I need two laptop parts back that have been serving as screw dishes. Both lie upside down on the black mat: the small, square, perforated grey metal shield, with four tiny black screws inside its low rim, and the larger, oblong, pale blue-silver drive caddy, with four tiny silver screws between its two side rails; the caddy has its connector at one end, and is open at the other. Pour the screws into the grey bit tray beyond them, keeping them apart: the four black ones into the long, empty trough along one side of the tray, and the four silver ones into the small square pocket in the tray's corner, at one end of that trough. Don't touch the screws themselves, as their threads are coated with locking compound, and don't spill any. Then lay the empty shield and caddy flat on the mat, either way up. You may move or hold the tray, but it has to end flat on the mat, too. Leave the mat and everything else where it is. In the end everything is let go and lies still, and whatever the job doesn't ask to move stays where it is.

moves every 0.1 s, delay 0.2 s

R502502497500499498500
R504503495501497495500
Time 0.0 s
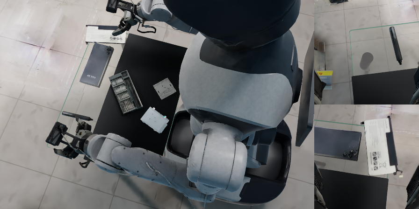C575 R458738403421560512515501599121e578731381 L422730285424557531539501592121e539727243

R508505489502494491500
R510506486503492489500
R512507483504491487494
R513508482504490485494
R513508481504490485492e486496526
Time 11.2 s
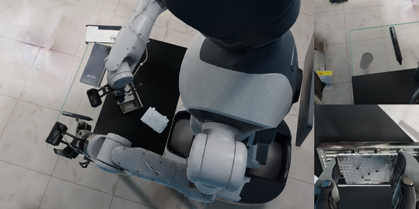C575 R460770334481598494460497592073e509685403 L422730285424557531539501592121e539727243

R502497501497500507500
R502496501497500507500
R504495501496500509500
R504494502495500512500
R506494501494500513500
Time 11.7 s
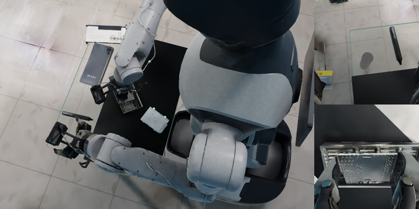C575 R460767334465593488461497592073e515688411 L422730285424557531539501592121e539727243

R507494502493500513500
R509495503493500513500e530518520
R509495504494500513500e532519519
R510496503493500513500
R510496504493500513500
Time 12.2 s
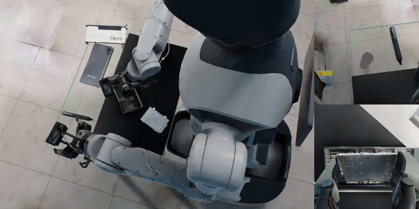C575 R462763335442579478461498592073e527693419 L422730285424557531539501592121e539727243

R511497505494501513500
R511497504494500513500
R512498503494500513500
R511499505494500513500e536516507
R512501504494500513500e537516505
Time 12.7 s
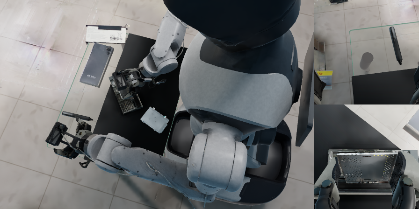C575 R465760336424558469461497592073e541700425 L422730285424557531539501592121e539727243

R511502505494501511500
R509503504496501506500
R506501504497501506500
R505499503496500509500
R507501503496500508500
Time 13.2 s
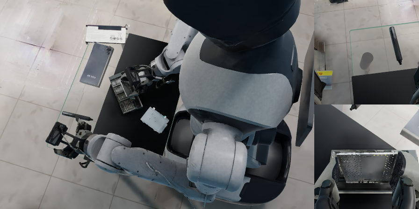C575 R469758337415540466462499592072e553704426 L422730285424557531539501592121e539727243

R507503504497500507500e519508498
R505501503497500507500e518508497
R504503503498501503500
R502502501
hold
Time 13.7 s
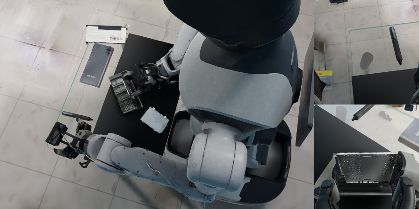C575 R471759338412530464462499592072e559706426 L422730285424557531539501592121e539727243

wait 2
R501499500499500503500
R502499500498500504500
R505502501497500506500
R506500501496500510500
R509503501495500512500
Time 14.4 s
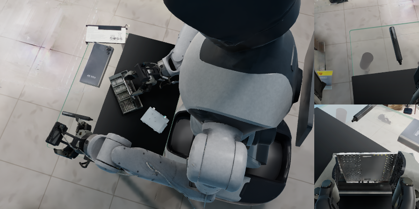C575 R471758339410523463462499593072e561708425 L422730285424557531539501592121e539727243

R509503501494500513500
R509504501495500512500
R509504501495501511500
R507503501495500510500e510513487
R506503500496500508500
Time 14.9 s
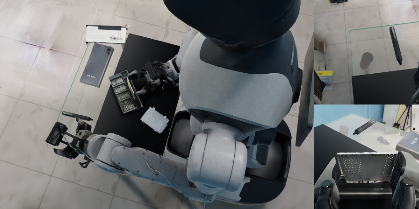C575 R476758340407497462462499593072e565713421 L422730285424557531539501592121e539727243

R505499502497501507500
R505496500497500506500
R504493500497500506500
R504492500497500507500
R504491500497500507500
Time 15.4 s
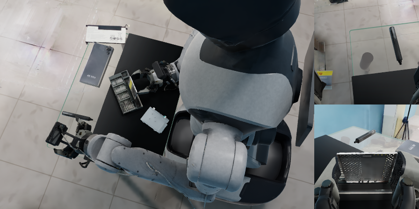C575 R478757341408486463463499593072e567716417 L422730285424557531539501592121e539727243

R504492501497500506500
R504491500497500506500
R504490500497500506500
R502494500498500504500
R501498500
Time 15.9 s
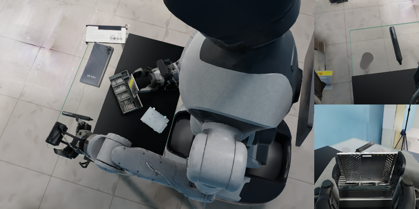C575 R479753341410474464463500593072e568717416 L422730285424557531539501592121e539727243

hold
R501498499
R500498499
hold
hold
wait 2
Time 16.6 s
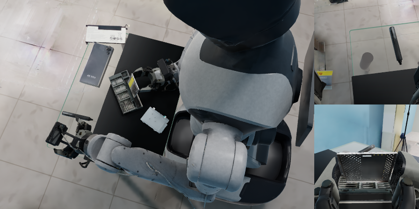C575 R480752341410473465463500593072e568717416 L422730285424557531539501592121e539727243

hold
R501499500501500497500
R502498500503500495500
R504497500504499491500
R504496501505499488500
R505494502506499487500
R505495502507500486500
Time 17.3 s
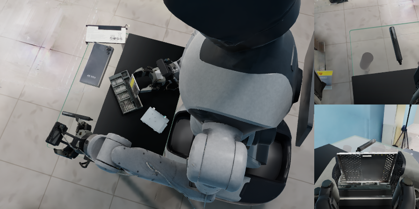C575 R480752341408486463463500593072e569713420 L422730285424557531539501592121e539727243

R505496502506500486500
R505495501506499486500
R505497501506499486500
R504496501506499487500
R504498501506499487500
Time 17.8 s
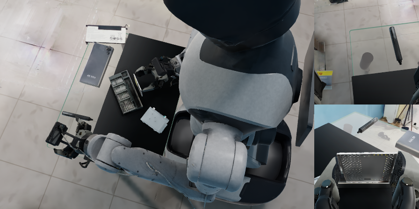C575 R483751341409514462462500592072e570705428 L422730285424557531539501592121e539727243

R504499502507499487500e503490507
R504500501507499487500e502493505
R504500501506500487500
R504500501506500487500
R504500501506499487500
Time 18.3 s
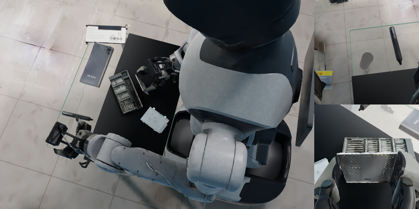C575 R486752341416541464460499592072e569700432 L422730285424557531539501592121e539727243

R505501500506499487500
R504501500506499487500
R504501498506499487500e490506496
R504501499506499487500e490508494
R505502498506499487500
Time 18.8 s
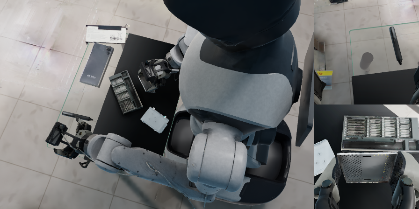C575 R489755341432567470458498591072e562699432 L422730285424557531539501592121e539727243

R505503498506499487500
R504503498506499488500
R505503498506499487500
R506505499507499487500e482511487
R505505499507499487500e483511486
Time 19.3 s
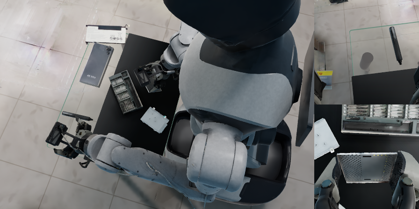C575 R493758341450583477456498590072e554702428 L422730285424557531539501592121e539727243

R507506498506499487500
R507506498506499487500
R507506499506499487500
R508507499507498487500
R509508500507498487500
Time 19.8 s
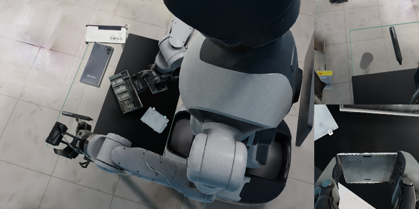C575 R497761342472595487454498589072e543704423 L422730285424557531539501592121e539727243

R510508500507498487504e463481492
R510508502508499487504e459473493
R506507505509498488500
R500500500500500500500
R500500500500500500500
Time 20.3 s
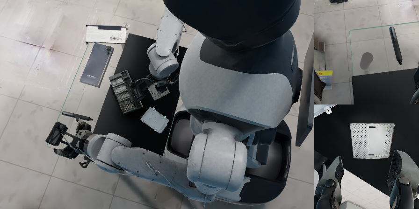C575 R503766342496600499451499587062e530699418 L422730285424557531539501592121e539727243

R506502503502500496500
R502502501
hold
hold
hold
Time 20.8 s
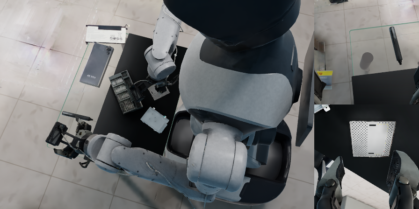C575 R503766342496600499451499587062e527697417 L422730285424557531539501592121e539727243

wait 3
R499506502501500499531
R499512503502501497531
R499518503502501495520
R499519503502501495500e489495494
R498518502502502496500e487491494
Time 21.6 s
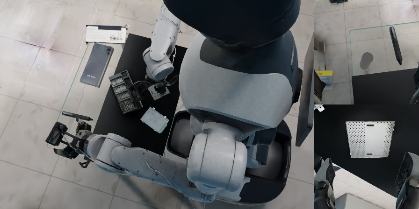C575 R503771343502600502452499588092e526697416 L422730285424557531539501592121e539727243

R495513504503501497500
R497507502
R499506500
R500507500e492492498
R500508500e490490497
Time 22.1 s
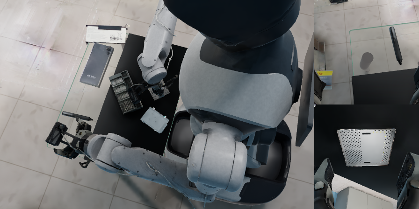C575 R502776344506600504454499589092e523696414 L422730285424557531539501592121e539727243

R497506502
R498506501501500500500
R499507500
R500506499
R501503499e495496498
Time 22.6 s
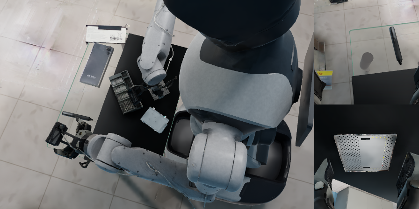C575 R502779344506600505454499589092e520694413 L422730285424557531539501592121e539727243

Re495495498
hold
hold
hold
R499503499
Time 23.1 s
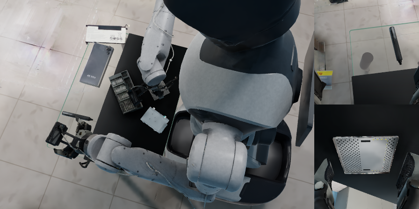C575 R502780344506600505454499589092e520693413 L422730285424557531539501592121e539727243

R499505498
R500505498
R500504499
R500504500e494496497
R500504500501500499500e494495497
R499503501
